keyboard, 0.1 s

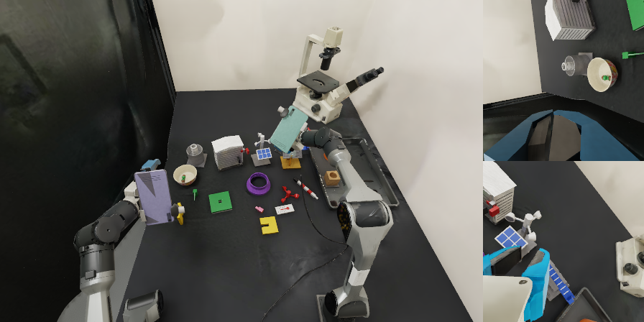R 163 686 702, -33 68 65, 59 -39 70, 30. L -261 590 444, 17 47 87, -8 88 -46, 48. Camera 858, -1 75 66, 100 1 0

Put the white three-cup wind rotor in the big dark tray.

R> a6 r3 e2 j4
